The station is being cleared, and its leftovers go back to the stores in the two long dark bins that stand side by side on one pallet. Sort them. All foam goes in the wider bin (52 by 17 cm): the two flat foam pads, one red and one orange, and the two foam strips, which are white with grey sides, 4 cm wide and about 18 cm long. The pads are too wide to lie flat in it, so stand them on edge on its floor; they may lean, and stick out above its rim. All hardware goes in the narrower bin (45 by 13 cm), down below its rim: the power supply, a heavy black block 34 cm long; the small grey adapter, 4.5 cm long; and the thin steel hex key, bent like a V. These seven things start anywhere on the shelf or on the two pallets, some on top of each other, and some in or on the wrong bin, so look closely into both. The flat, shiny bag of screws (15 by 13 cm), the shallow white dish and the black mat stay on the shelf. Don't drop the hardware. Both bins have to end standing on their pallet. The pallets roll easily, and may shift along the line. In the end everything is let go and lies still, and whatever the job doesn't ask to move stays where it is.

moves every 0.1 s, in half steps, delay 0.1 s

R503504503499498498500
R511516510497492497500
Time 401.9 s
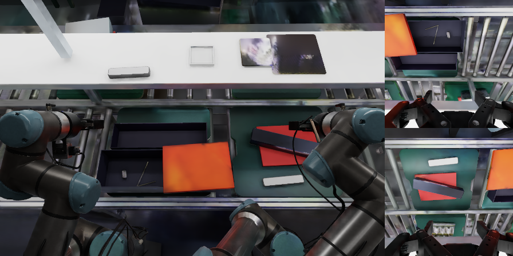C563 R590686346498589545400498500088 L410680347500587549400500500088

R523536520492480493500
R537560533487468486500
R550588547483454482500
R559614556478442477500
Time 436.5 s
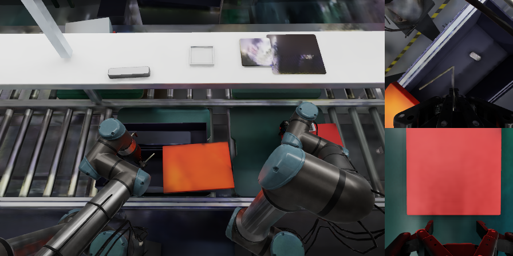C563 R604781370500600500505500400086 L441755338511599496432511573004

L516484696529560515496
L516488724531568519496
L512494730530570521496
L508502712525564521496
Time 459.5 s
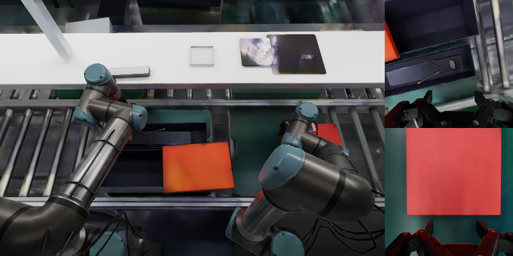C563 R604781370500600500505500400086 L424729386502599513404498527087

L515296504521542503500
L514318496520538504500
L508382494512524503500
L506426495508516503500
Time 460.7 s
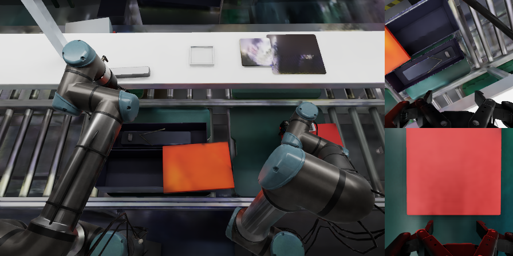C563 R604781370500600500505500400086 L426699386503597524412492546087

L503494512496510502500
L506484523494520505500
L510476540491534509500
L514466553490546511500
L515458566487558515500
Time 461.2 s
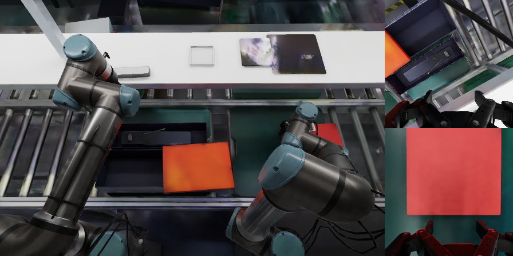C563 R604781370500600500505500400086 L427696390503598521417491555087

L517454574485568516500
L517452580483576515500
L518454582483580515500
L517458580482584513500
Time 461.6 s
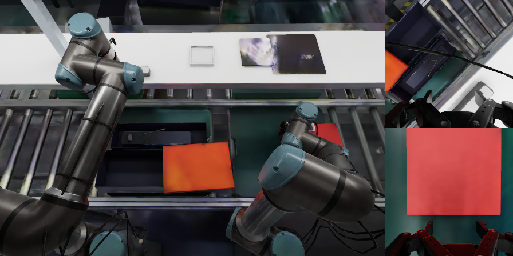C563 R604781370500600500505500400086 L429690399502599514437490577087

L516464577481582511500
L515472570482580508500
L512478563481574507500
L509484553485566505500
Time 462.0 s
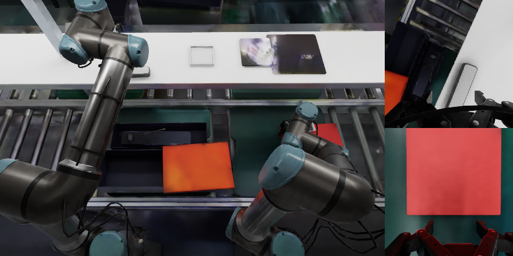C563 R604781370500600500505500400086 L432685408501600506467494594087

L507490543486554504500
L505496531490540502500
L502500519492524502500
L501502511496514500500
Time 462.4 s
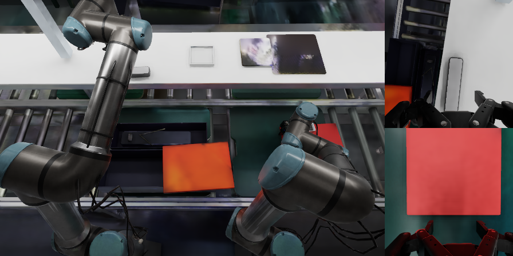C563 R604781370500600500505500400086 L433684412500600501488499599087

L499504507497506499500
L497504503
L497504503
L496504502
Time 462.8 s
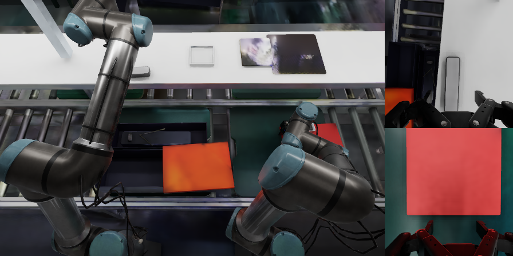C563 R604781370500600500505500400086 L433684413500600500491500600087

hold
hold
hold
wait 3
L502512499501502502490
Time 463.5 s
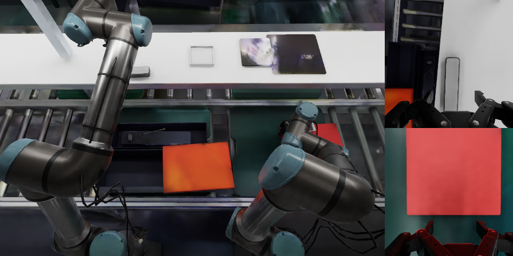C563 R604781370500600500505500400086 L432684413500600500491500600087

L502524499501504502490
L502534499501506502490
L503536497500508500490
L503538497500506500500
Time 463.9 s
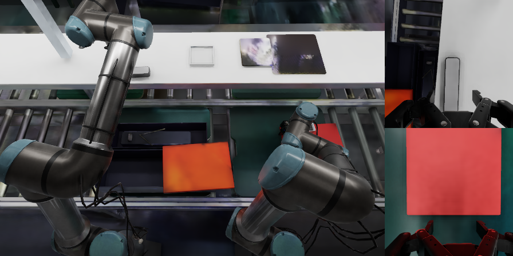C563 R604781370500600500505500400086 L432688413500600500492500600077

L503538497
L502536499
L502534499
L502530499
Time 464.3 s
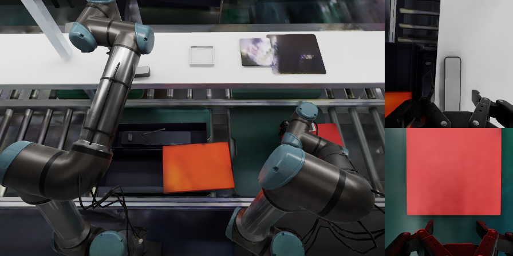C563 R604781370500600500505500400086 L432693413500600500494500600077

L502528499
L502524499
L502520499
L502518499
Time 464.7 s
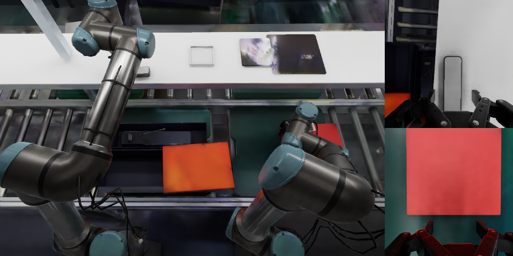C563 R604781370500600500505500400086 L432696413500600500494500600077

L502512499
L502508499500502500460
L502502499500502500460
L501500497500502500460
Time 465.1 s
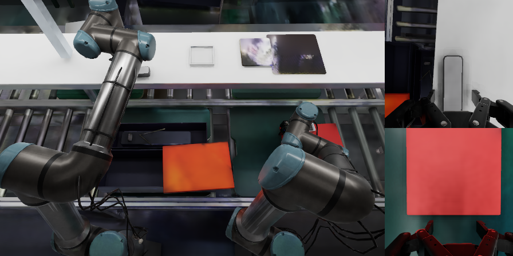C563 R604781370500600500505500400086 L432698413500600499494500600077

hold
L502498499500502500460
L502496499502502499460
L502496499502502499462
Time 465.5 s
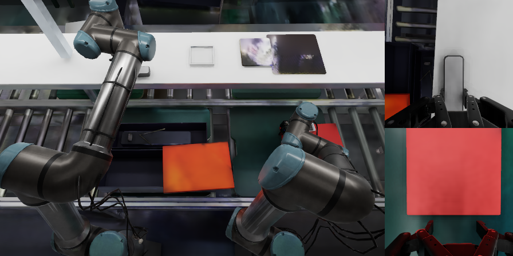C563 R604781370500600500505500400086 L432698413500600499495501600038

L502496499502500499463
L502498499500500500464
L500500500500500500464
L500500500500500500464
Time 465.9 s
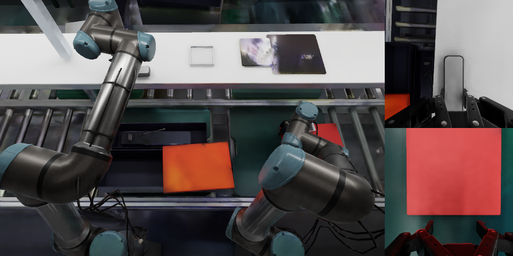C563 R604781370500600500505500400086 L433698413500600500495500600036

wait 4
L500488500
L500476500
L500466500
L501466502
L501476502
L501486502
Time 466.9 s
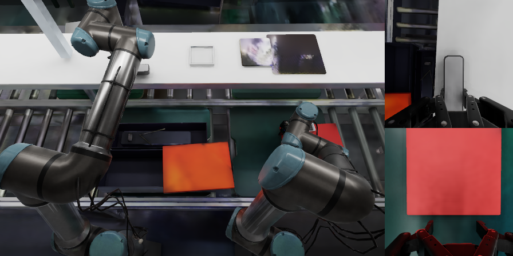C563 R604781370500600500505500400086 L432694413500600500495500600036

L501494502
hold
hold
hold
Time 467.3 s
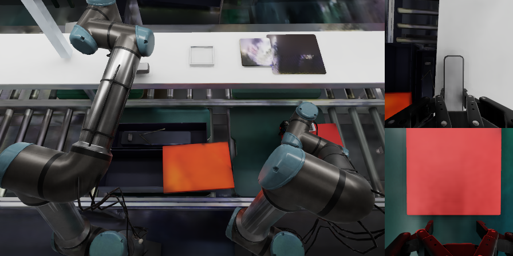C563 R604781370500600500505500400086 L433693413500600500495500600036

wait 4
L499498487
L496494458503500501490
L493488417504502500490
L490486383509504500490
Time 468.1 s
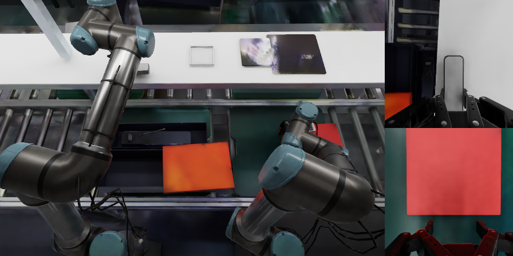C563 R604781370500600500505500400086 L433693410500600500495500600036

L487490367509504500490
L487496381509504500490
L488498413507502501490
L492500444
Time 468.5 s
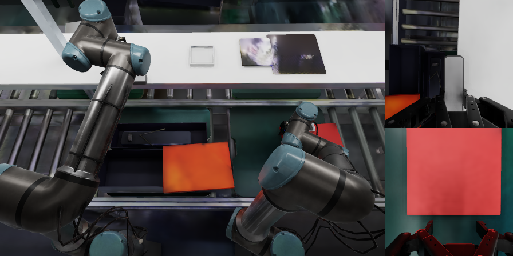C563 R604781370500600500505500400086 L431692396500600504497496600036

L495500469
L497498484
L498498492
L498498496
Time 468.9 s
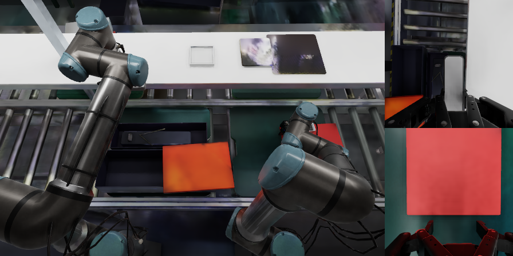C563 R604781370500600500505500400086 L431692392499600505497495600036

hold
hold
L499502498
L499512489
L498528477
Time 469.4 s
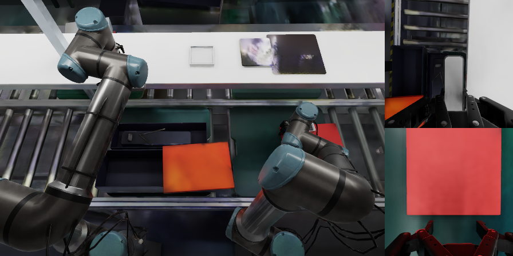C563 R604781370500600500505500400086 L431692392499600505497495600036

L495550460502502499490
L493572442
L489594424504502500490
L486614407
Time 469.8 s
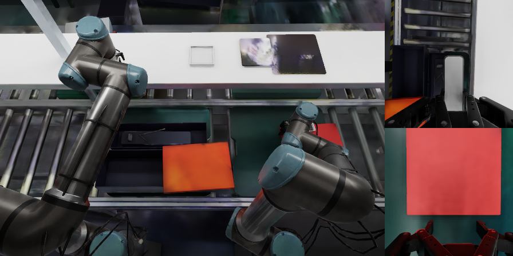C563 R604781370500600500505500400086 L430698387500600506498494600036

L481632392506502499490
L476648377506502499490
L471662366507502501490
L467670357507502501490
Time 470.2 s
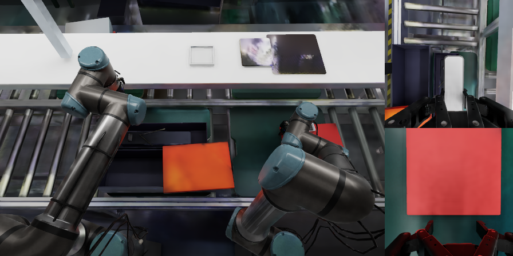C563 R604781370500600500505500400086 L428714373500600509498491600036

L465674353507502501490
L463672354506502499490
L461666359506502499490
L461654368
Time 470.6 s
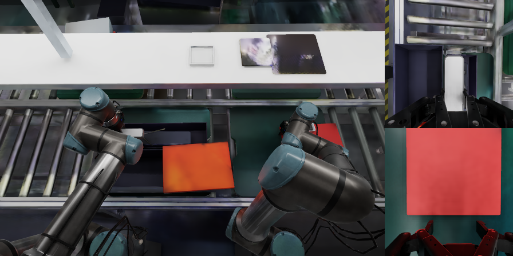C563 R604781370500600500505500400086 L423735356499599512499488599036

L466636384
L471612403504502500490
L478582429
L485554454
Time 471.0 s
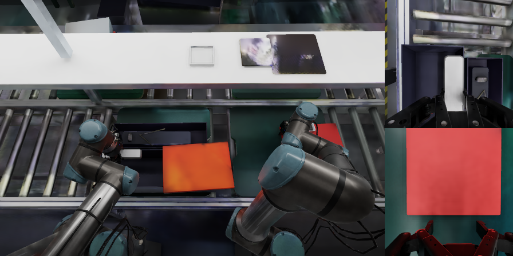C563 R604781370500600500505500400086 L419750342500599513500487599036

L493530475
L496516486
L499508494
L499504498
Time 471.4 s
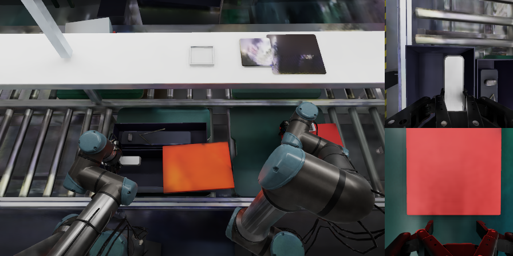C563 R604781370500600500505500400086 L418754339500599514500486599036

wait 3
L500512500499500498490
L501524502498500496490
L501534502499500494490
L501542502498500492490
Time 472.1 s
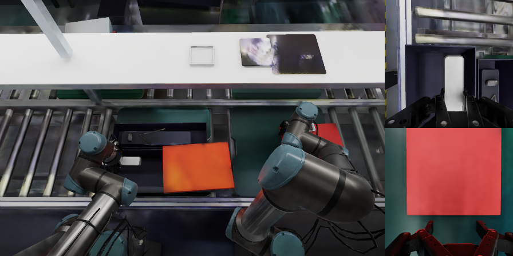C563 R604781370500600500505500400086 L418756339501599514500486599036

L499546503500500491490
L498548501500500491490
L498540501500500491490
L500542500
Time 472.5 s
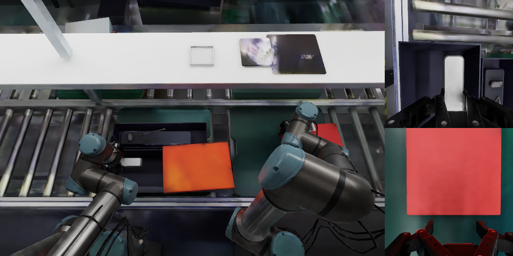C563 R604781370500600500505500400086 L418761339504599514500486599036

L500542500
L500544500
L500546500
L500548500
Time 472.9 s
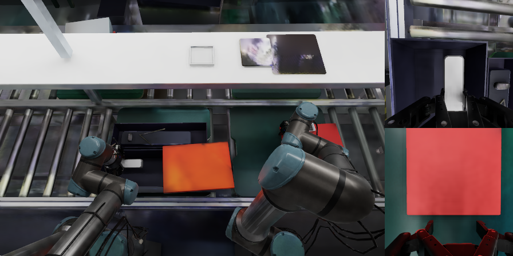C563 R604781370500600500505500400086 L418767339506599514499486599036

L499548498
L499544498
L499544498
L500546500
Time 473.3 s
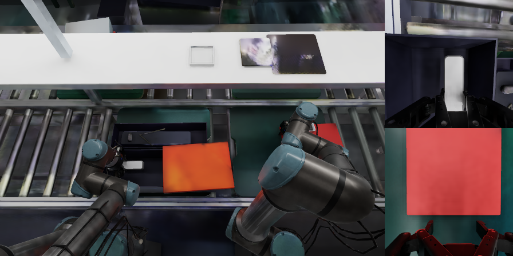C563 R604781370500600500505500400086 L418772339506599514499486599036

L500548500
L500548500
L500546500
L500542500
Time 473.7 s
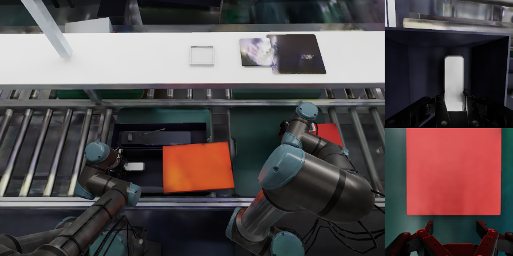C563 R604781370500600500505500400086 L418778339506599514499486599036

L500540500
L499534498
L499530498
L499526498
